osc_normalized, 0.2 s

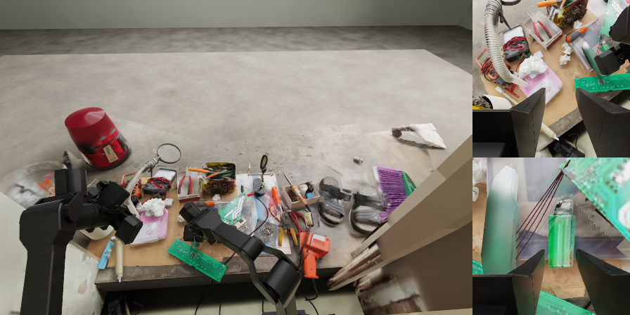R 311 9 59, 33 -3 -94, -10 -99 0, 35. L 282 237 300, 52 -22 -83, -56 -82 -14, 33. Camera -47 -62 858, 70 -4 -72, -5 -100 0

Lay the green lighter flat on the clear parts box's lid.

[-0.022, 0.005, 0.051, 0.004, -0.003, -0.001, 0.15, 0.000, 0.000, 0.000, 0.000, 0.000, 0.000, 0.21]
